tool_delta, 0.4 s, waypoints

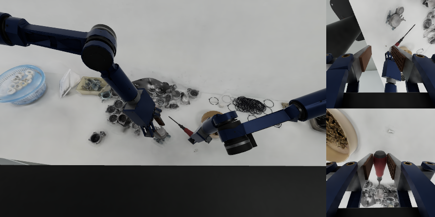R 150 693 272, -7 97 22, -68 12 -73, 28. L -12 523 230, 38 92 -10, 26 0 97, 42. Base. Head 0 58. Camera 778, 0 85 52, 100 0 0

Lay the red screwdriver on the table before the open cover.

R451560428483497468472 L500500500500500500502
